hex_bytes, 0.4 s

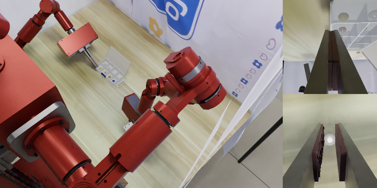R -28 978 393, -20 97 -12, -55 0 83, 11. L -203 988 740, 56 60 -57, 73 -2 68, 0. Camera 1024, 0 86 51, 100 0 0

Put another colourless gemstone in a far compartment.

750B517FE73F770868F1D800800800800800800FFF
